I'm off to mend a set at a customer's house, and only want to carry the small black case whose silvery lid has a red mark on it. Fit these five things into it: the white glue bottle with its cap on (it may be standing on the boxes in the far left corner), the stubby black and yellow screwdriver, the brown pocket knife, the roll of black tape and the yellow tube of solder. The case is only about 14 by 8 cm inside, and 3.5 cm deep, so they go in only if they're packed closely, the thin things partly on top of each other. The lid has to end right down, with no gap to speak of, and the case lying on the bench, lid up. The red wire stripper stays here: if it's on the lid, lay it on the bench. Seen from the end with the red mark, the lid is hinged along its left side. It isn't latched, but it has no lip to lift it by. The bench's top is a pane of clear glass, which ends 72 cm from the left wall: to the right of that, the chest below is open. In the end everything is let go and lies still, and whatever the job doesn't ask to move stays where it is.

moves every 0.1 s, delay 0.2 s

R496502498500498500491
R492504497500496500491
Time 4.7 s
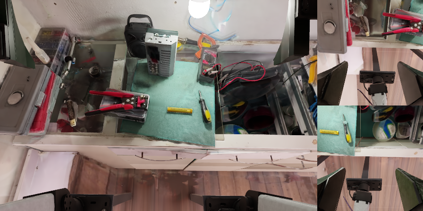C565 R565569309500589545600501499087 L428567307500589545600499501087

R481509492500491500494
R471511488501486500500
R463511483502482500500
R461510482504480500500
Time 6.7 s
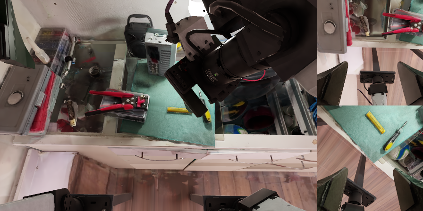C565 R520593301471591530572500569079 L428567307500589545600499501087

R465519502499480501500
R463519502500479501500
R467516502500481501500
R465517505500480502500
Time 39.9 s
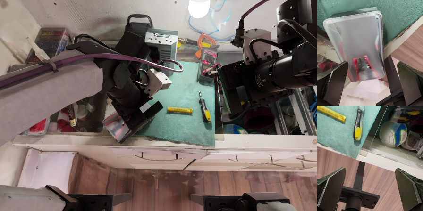C565 R550603304487591539595500532087 L478627303519598508557496418087

L499492514512495501500
L500492512511496500500
L501493511510496500500
L501493509509497500500
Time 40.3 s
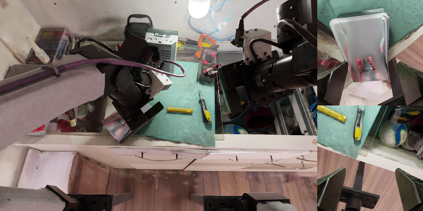C565 R550603304487591539595500532087 L477627305516598514558502419087

L502496507506498500500
L501499504503499500500
L500501502
hold
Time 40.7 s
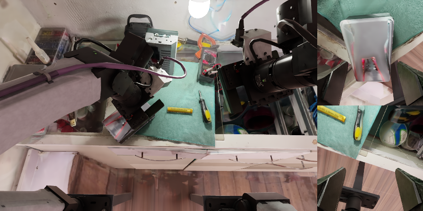C565 R550603304487591539595500532087 L478625307516596522560508421087

hold
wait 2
L503501499500498500500
L505501498501496501500
L507501498502494502500
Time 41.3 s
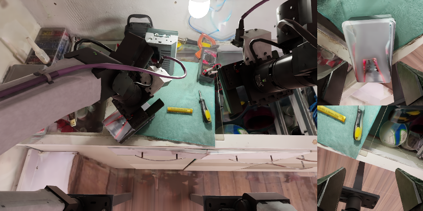C565 R550603304487591539595500532087 L478625308515596523561509421087

L508502498502493502500
L505502500502493502500
L502502501501495501500
L500502502500497501500
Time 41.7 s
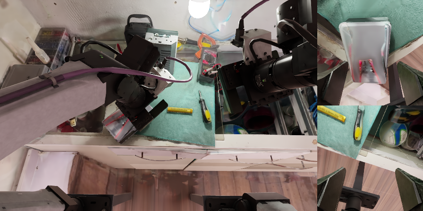C565 R550603304487591539595500532087 L480625307513596525564511424087

L499502502
L499502501
L499502501
L499502501
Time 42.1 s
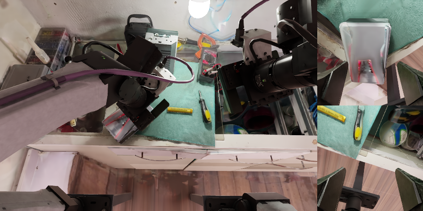C565 R550603304487591539595500532087 L480625307513596526566512425087

L500502501
L500502501
L500502501
hold
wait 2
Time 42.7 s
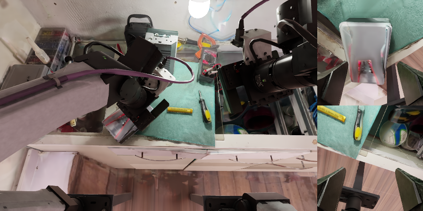C565 R550603304487591539595500532087 L480626307512596526566512426087

hold
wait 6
L501502501
L500506501
L500510501
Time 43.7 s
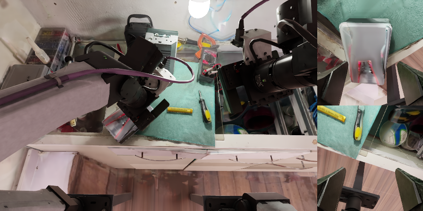C565 R550603304487591539595500532087 L480626307512596526566512426087

L500512500
L499514499
L498513497
L495514497
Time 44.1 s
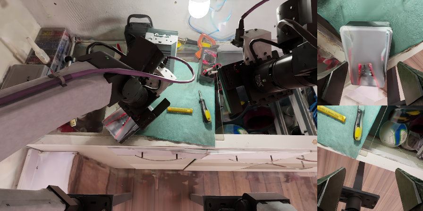C565 R550603304487591539595500532087 L481627308512596527566512426087

L493513498498500500500
L492512498
L491511498497500500500
L493510497497501500500
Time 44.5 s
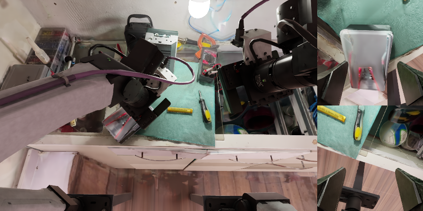C565 R550603304487591539595500532087 L481628309513595527567512426087

L494510495497502500500
L496509495498503500500
L497508494498503500500
L497508494497503500500
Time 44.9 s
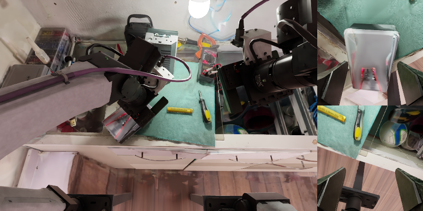C565 R550603304487591539595500532087 L480629310512595527568512428087

L497508493497503500500
L497507494497502500500
L498505495
L500502498
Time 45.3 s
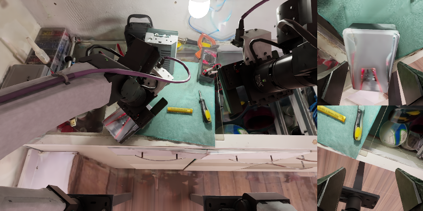C565 R550603304487591539595500532087 L479630309512596526567512427087

hold
hold
hold
hold
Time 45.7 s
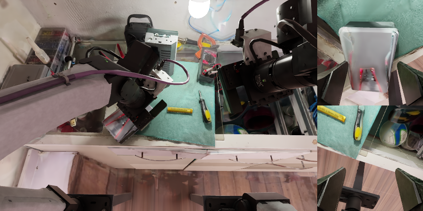C565 R550603304487591539595500532087 L479630308513596525566510426087

L499503501499500499500
L498505502498500498500
L498506502
L499504501
L500503499
L500503499
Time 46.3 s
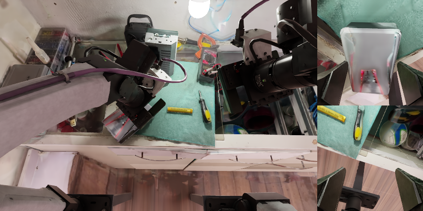C565 R550603304487591539595500532087 L478631309514596524567509426087

L500503499
L500503499
L500503499
L500503499
L501503498
L501503498
L500503498
L499502500498500499500
L498502501497500498500
L498502501497500498495
L499502500497500498495
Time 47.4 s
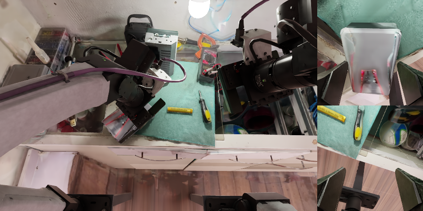C565 R550603304487591539595500532087 L478631310514596524566508426087

L501502498497500499500
L501502497
L501502497
L501502497
